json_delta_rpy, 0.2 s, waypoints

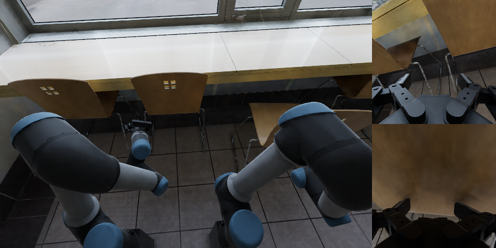R 390 -669 -196, 87 -4 -50, -4 -100 0, 85. L 548 196 -138, 86 25 -44, 7 -92 -38, 85. Camera -90 -42 600, 65 -4 -76, -8 -100 -2

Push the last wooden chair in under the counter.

{"right": {"position": {"x": 6.9, "y": -1.9, "z": 0.7}, "rotation": {"roll": -0.1, "pitch": -0.1, "yaw": 0.3}}, "left": {"position": {"x": -0.2, "y": 0.1, "z": 0.0}, "rotation": {"roll": -0.1, "pitch": 0.2, "yaw": -0.2}}}
